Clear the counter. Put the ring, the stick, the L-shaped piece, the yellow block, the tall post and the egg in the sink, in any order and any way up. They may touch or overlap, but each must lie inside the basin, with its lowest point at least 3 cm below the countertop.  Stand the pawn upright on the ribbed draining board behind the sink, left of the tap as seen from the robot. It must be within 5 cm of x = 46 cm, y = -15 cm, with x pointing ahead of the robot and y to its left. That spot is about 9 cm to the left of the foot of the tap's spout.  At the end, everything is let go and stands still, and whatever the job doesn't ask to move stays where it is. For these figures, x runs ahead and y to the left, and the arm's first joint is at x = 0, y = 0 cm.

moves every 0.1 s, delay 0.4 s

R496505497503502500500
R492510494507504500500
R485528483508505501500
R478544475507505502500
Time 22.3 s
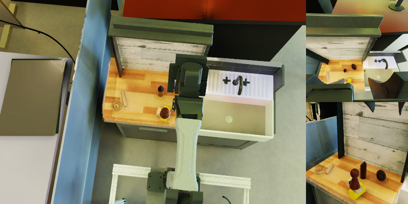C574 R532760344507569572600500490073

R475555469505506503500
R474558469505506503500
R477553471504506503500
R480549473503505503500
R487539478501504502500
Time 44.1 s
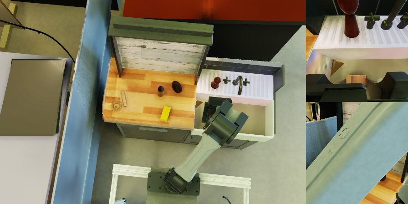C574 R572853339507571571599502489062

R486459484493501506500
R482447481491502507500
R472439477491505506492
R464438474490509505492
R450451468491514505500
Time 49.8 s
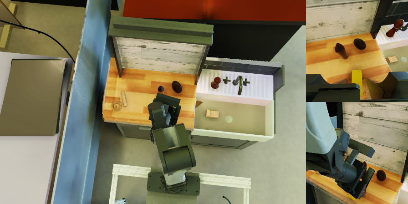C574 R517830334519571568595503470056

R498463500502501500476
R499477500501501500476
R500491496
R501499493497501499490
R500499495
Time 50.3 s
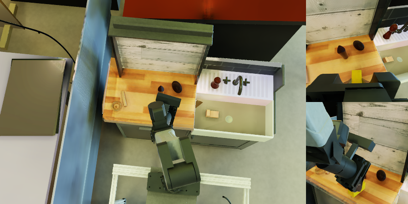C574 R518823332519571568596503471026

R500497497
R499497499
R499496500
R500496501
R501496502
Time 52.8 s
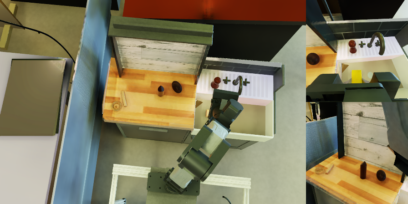C574 R574822336512571569598500482025

R503547512506493496490
R499536507504495498490
R497529505503496500490
R497517504503496500490
R496510504503496500490
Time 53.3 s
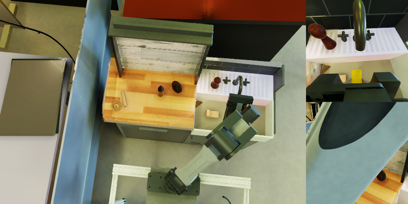C574 R589842336510572568599501484025

R496505503503496499490
R497504504503496499490
R496505503503496500490
R495505502502496500490
R495505502502496500490
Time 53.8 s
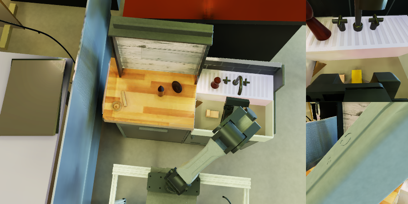C574 R589851336509573568599502485025

R495505501501497500490
R496503501
R498501500
hold
R499501498
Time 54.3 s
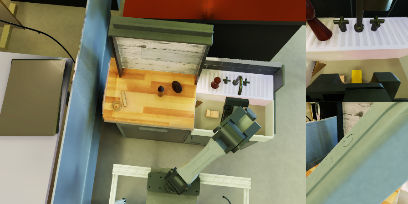C574 R589851337508572569599501487025

R498501498
R498502498
R498502498
R498502498
R499502498
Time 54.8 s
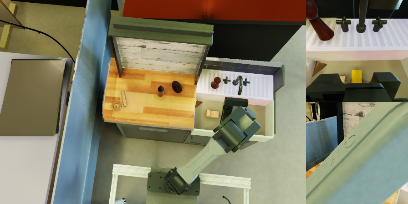C574 R588852338507571570599501489025

R499501498
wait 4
R500499499500501501517
R499497499500500501517
R498495498499500502517
R497492497
R494483494497500504500
R491473492497500504500
R486452493496501505500
R482437494495502506500
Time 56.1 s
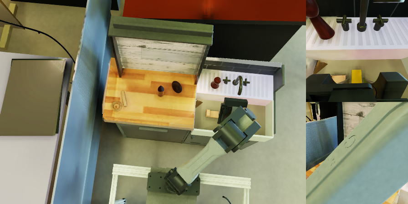C574 R587852337507571570599501489043

R474429497495504504517
R467429497495507502517
R451443498496508501509
R441456499497510501500
R432471498497510502500
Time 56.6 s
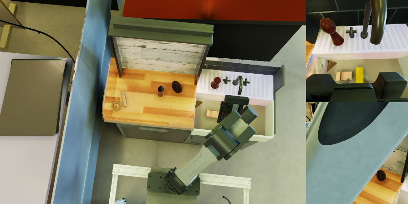C574 R583838336504573568599505489046

R430477498497511502500
R431478499498511501500
R433477500498511500500
R435474506501511500500
R436471512504511500500
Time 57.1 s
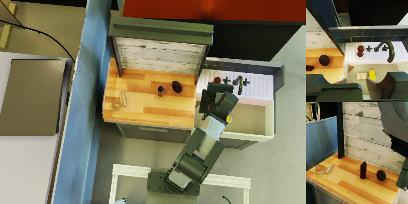C574 R561816340506573569599502488059

R442483511503510500500
R448490513503509500500
R461496513503506500500
R470501511502502500500
R485501509
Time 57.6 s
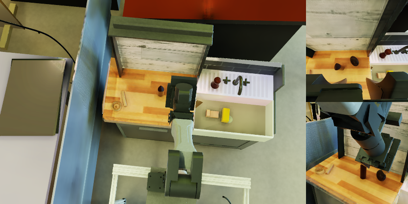C574 R528807344505572569599502490059

R494497510503503500500
R500493512504503500500
R501491511504503500500
R500490511505502501500
R500489511505502501500
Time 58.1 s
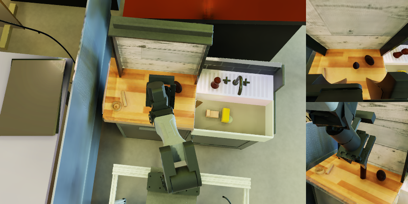C574 R511810345505573568600501492059

R500489510504502500500
R500490509504502500500
R501491508503502500500
R500494505
R500496503
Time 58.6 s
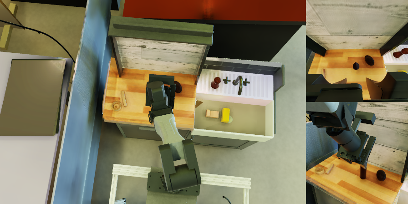C574 R511810346505573568600501491059

hold
hold
hold
hold
R503504512502500500500
